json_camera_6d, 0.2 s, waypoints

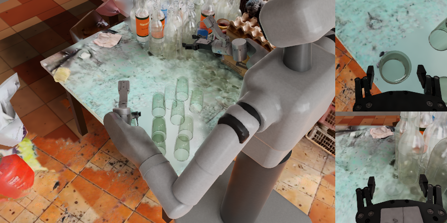R 102 -321 1555, -77 -28 58, 61 -58 53, 70. L -163 10 1375, -5 -9 99, 100 -4 5, 69. Camera 1176, 2 -64 -76
{"right": {"position": [0.102, -0.321, 1.555], "rotation": [-0.190, -0.763, -0.617, 0.615, -0.583, 0.532], "gripper": 0.070}, "left": {"position": [-0.163, 0.010, 1.375], "rotation": [-0.032, -0.996, -0.088, 0.998, -0.037, 0.052], "gripper": 0.069}}

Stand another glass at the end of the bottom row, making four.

{"right": {"position": [0.102, -0.321, 1.555], "rotation": [-0.190, -0.763, -0.617, 0.615, -0.583, 0.532], "gripper": 0.070}, "left": {"position": [-0.164, 0.011, 1.383], "rotation": [-0.030, -0.996, -0.089, 0.998, -0.035, 0.055], "gripper": 0.070}}
